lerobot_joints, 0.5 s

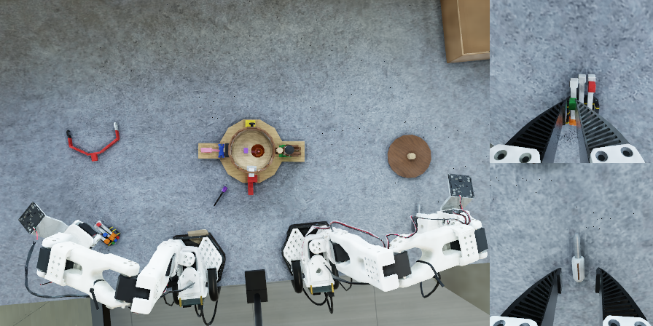R joints 86 13 7 70 -12, 16 -333 27, 0 0 -100, -16 -99 0, 23. L joints -74 -2 23 69 -114, 62 284 37, 3 0 -100, 72 -69 2, 5. Camera 156 -9 696, 1 1 -100, -10 -100 -1
{"right_j1.pos": 85.6, "right_j2.pos": 12.7, "right_j3.pos": 7.0, "right_j4.pos": 70.1, "right_j5.pos": -12.0, "right_grip.pos": 20, "left_j1.pos": -73.8, "left_j2.pos": -2.0, "left_j3.pos": 22.7, "left_j4.pos": 69.2, "left_j5.pos": -114.4, "left_grip.pos": 4}

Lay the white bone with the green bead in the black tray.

{"right_j1.pos": 85.6, "right_j2.pos": 12.7, "right_j3.pos": 7.0, "right_j4.pos": 70.1, "right_j5.pos": -12.0, "right_grip.pos": 20, "left_j1.pos": -74.3, "left_j2.pos": 0.0, "left_j3.pos": 24.9, "left_j4.pos": 65.4, "left_j5.pos": -115.0, "left_grip.pos": 0}
